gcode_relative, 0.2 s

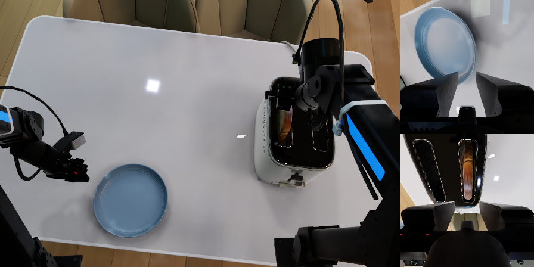R 333 -292 297, 37 -13 -92, 20 98 -6, 42. L 238 249 113, -18 -43 -88, 32 82 -47, 27. Camera -4 0 940, 39 -8 -92, -8 -99 5

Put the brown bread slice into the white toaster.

M2
